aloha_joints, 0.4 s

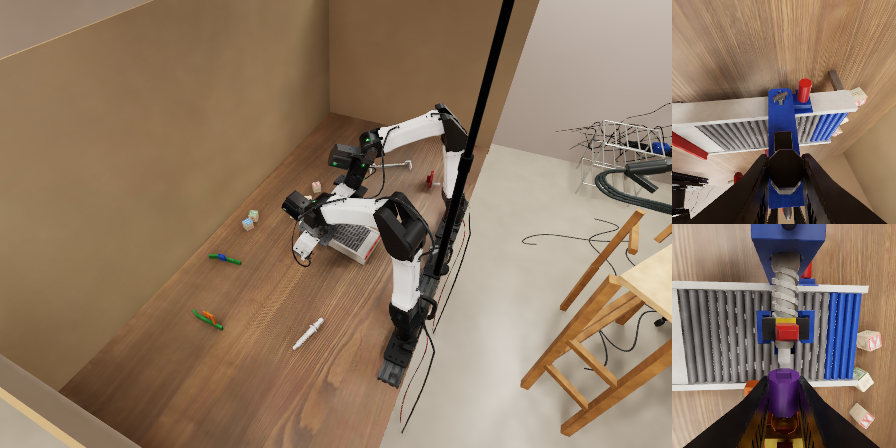R joints 30 101 82 -50 -4 -58, 343 -35 146, 25 24 -94, 97 -5 25, 21. L joints -11 97 71 -45 28 -97, 353 103 143, 20 -53 -82, 96 -6 28, 22. Camera -65 832 1046, 31 -62 -72, -90 -44 0
[-0.185, 1.691, 1.242, -0.783, 0.497, -1.699, 0.24, 0.525, 1.768, 1.423, -0.880, -0.076, -1.017, 0.23]

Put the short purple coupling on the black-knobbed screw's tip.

[-0.185, 1.691, 1.242, -0.783, 0.497, -1.700, 0.00, 0.539, 1.766, 1.414, -0.855, -0.070, -1.005, 0.00]
